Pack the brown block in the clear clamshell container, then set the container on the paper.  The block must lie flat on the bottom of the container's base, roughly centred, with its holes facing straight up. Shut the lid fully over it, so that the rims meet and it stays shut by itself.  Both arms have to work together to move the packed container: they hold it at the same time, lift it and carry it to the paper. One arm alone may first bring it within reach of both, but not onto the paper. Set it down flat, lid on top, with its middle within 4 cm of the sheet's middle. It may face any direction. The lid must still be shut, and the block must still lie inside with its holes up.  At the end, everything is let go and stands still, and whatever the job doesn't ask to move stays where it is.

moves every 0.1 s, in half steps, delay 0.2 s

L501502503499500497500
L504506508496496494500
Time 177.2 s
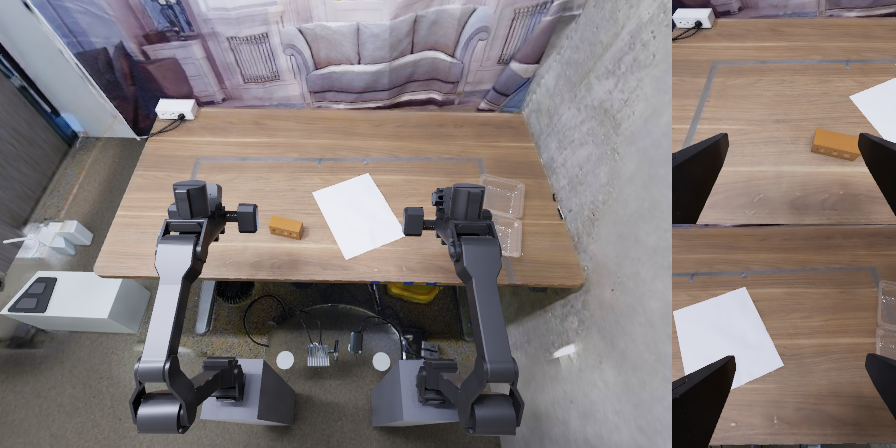C559 R560676365500566575600501499086 L435674366500562579600502499087

L505512516492492487500
L511518525486490479500
L511526531482486473500
L515534537476482469500
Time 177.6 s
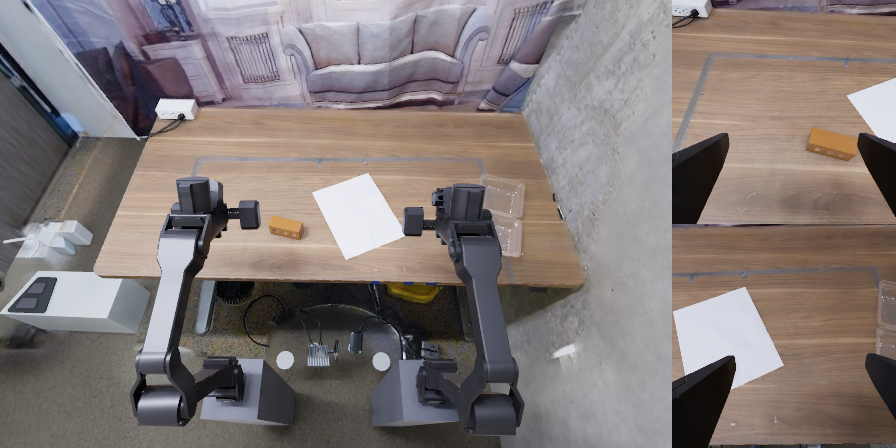C559 R560676365500566575600501499086 L436676369501566575600494504086

L517542539473476466500
L518548542470472463500
L520554542468470462500
L524562544464466463500
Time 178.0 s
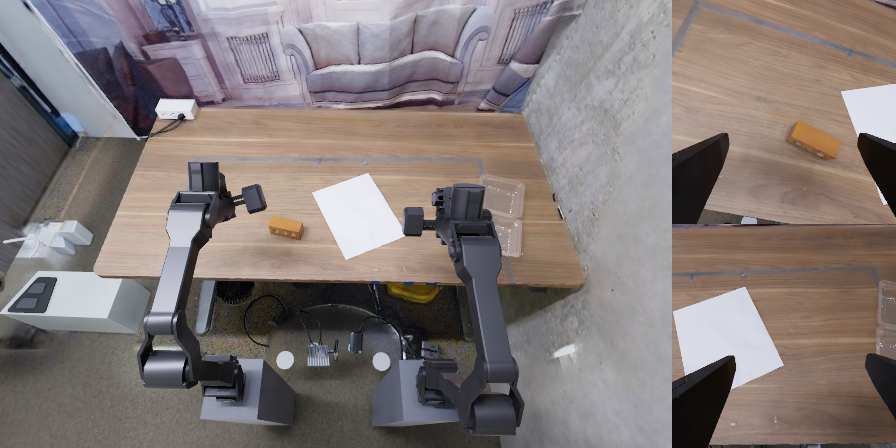C559 R560676365500566575600501499086 L439685376506578562594474523086

L524568544461462464500
L523570539461460466500
L522572535462458469500
L522576530461456472500
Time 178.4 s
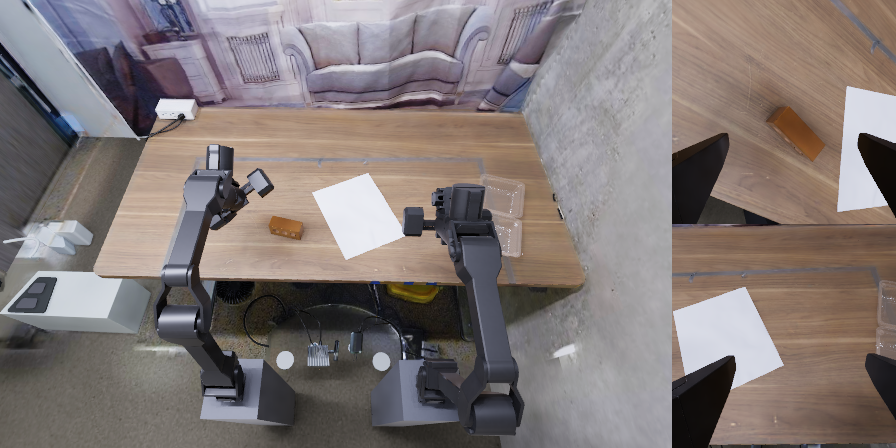C559 R560676365500566575600501499086 L444698384513590542576464554086

L524576525461458477500
L521572520463460479500
L518568514465462484500
L515562511468464487500
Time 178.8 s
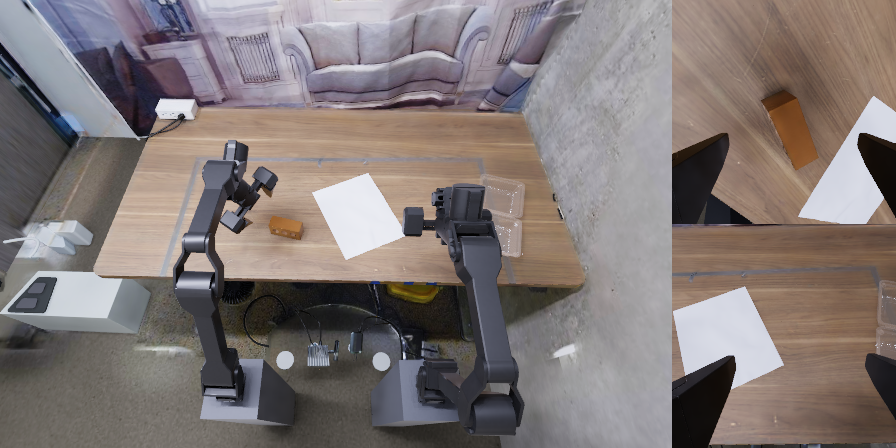C559 R560676365500566575600501499086 L449713389518596521550473582086

L515554507474468489500
L513544504479474493500
L510532503483482494500
L506518502490490497500
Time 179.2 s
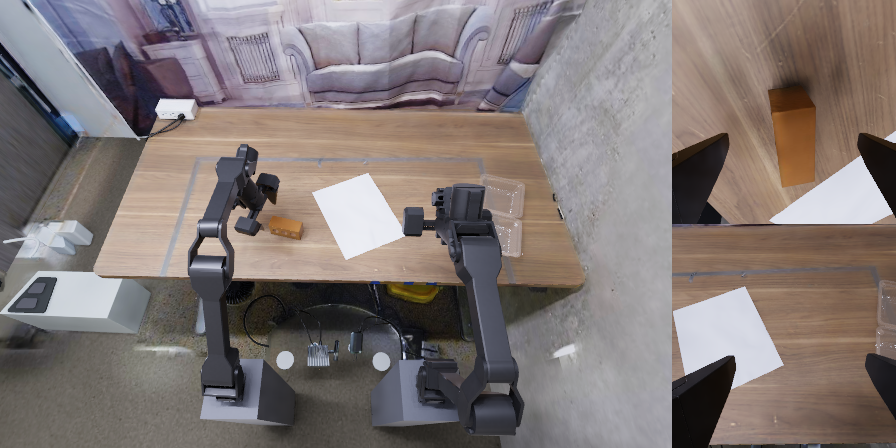C559 R560676365500566575600501499086 L451725390521598506528488595086

L504506501
hold
hold
hold
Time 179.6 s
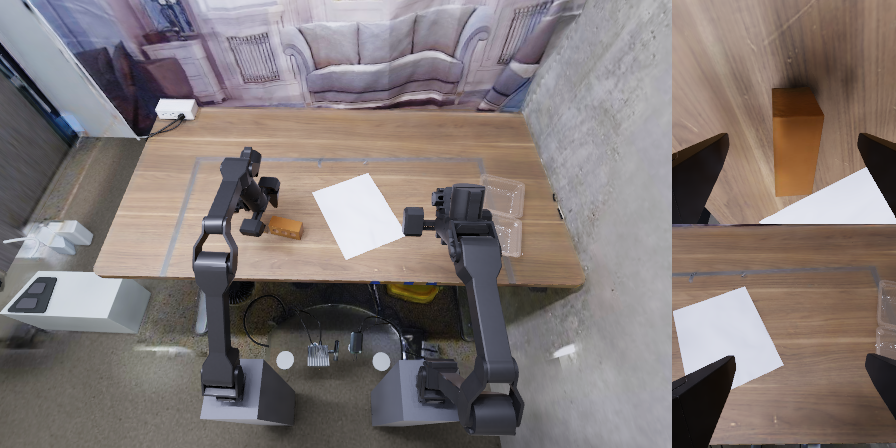C559 R560676365500566575600501499086 L452727390522598503524492597086

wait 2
L501506503500500500483
L505514504500500500483
L506518502500500500495
L506518502500500500507
L506514502
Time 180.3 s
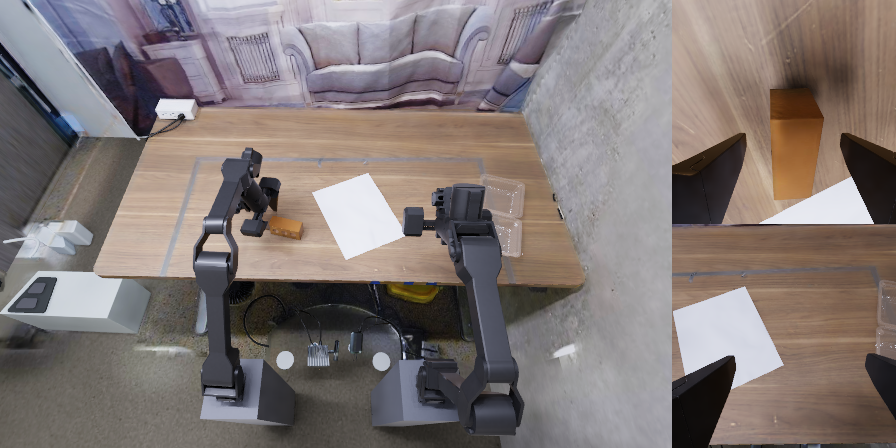C559 R560676365500566575600501499086 L453729391522598503524492597071

L506512502
L504514501
L504512501
L504510501
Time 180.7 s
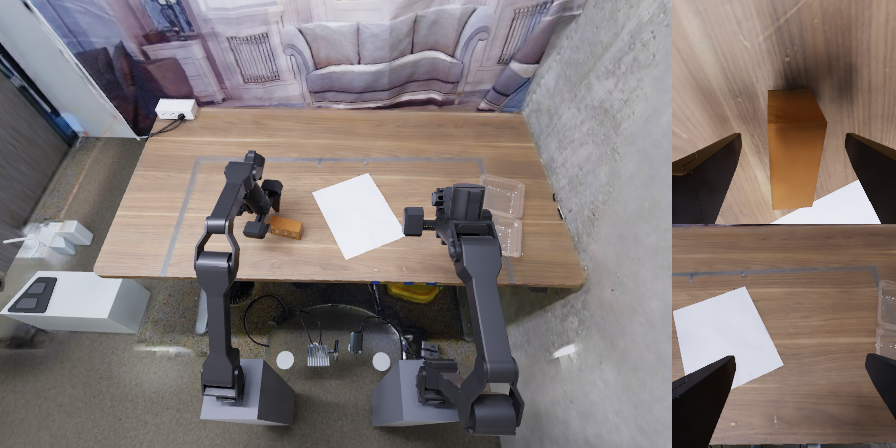C559 R560676365500566575600501499086 L454732391522598503524491597069

L502508501499502502484
L502510501499502502484
L502510501500500500495
L502510501500500500506
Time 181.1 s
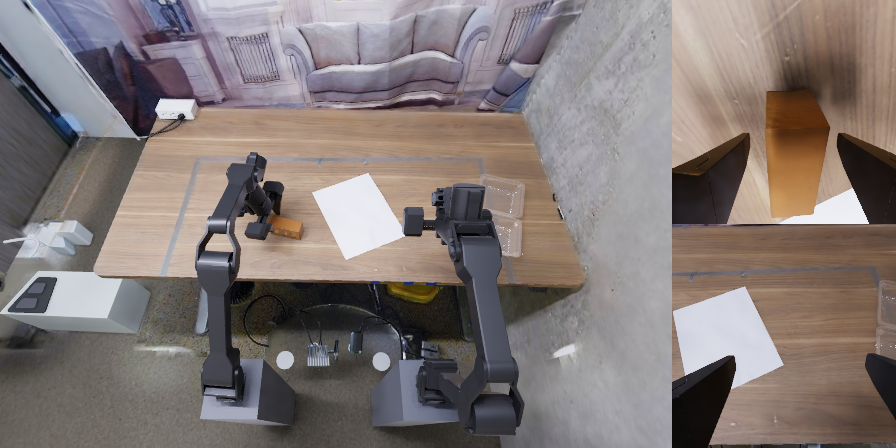C559 R560676365500566575600501499086 L454734391521598503524492597047

L502510501
L502510501
L502510501
L504510501
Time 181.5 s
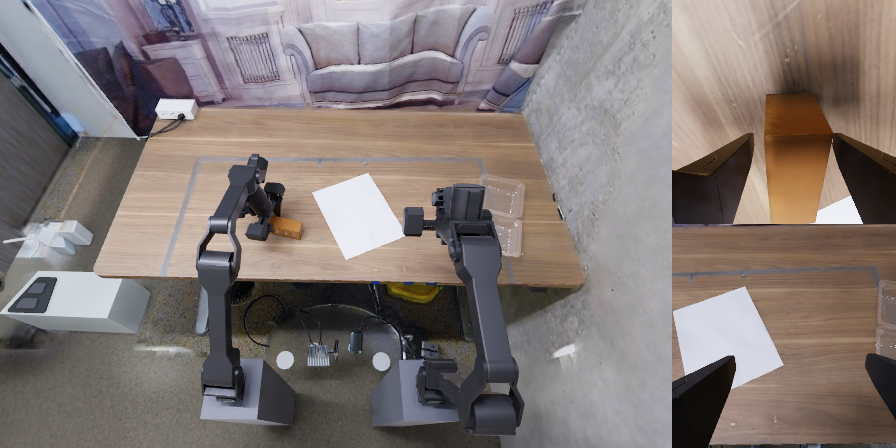C559 R560676365500566575600501499086 L455735391521598503524492597053

L502510501
L502506501
L502504501500500500460
L500502500500500500460
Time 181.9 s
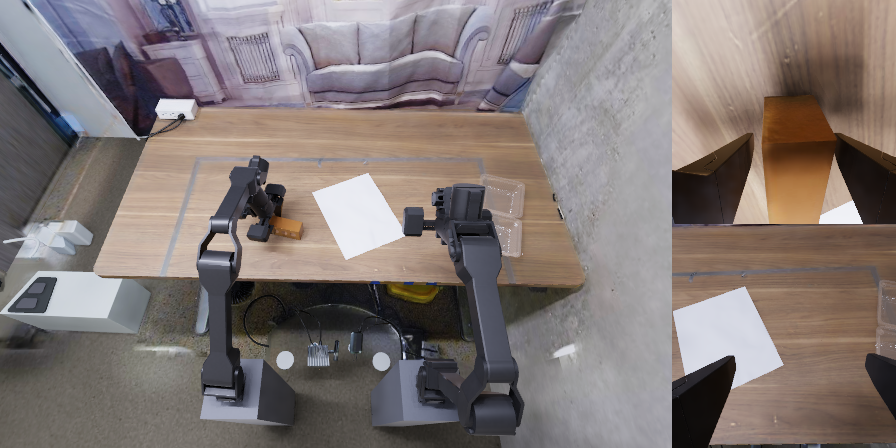C559 R560676365500566575600501499086 L455737391521598503525492597053

L500500500500500500463
L500500500500500500466
L502500501500500500466
L498500499500500500466
